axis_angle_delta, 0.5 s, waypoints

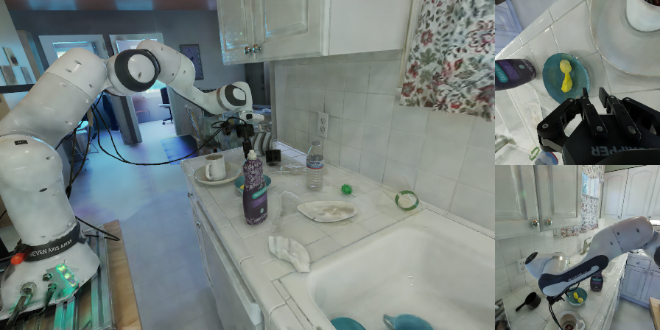R 655 123 83, -21 -42 -88, 39 79 -47, 28. Camera 187 -693 476, 45 80 -39, 85 -52 -8

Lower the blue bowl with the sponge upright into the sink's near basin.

position: -1.1 -2.4 -4.5; rotation: 0.97 0.12 -0.22 0.2; gripper: 2.8
